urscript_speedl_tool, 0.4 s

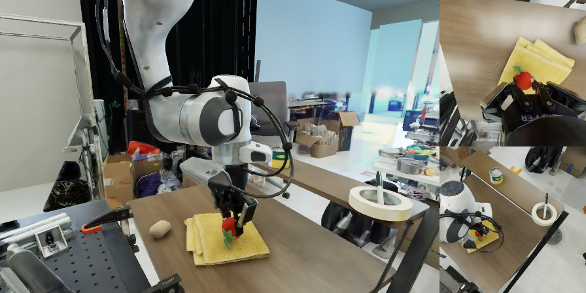R 31 336 528, 3 100 -1, -60 2 80, 41. Camera 391, 0 25 97, 100 0 0

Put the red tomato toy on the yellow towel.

speedl(in_tool([0.000, 0.000, 0.000, 0.01, 0.01, 0.01]), a=5)
rq_move(255)
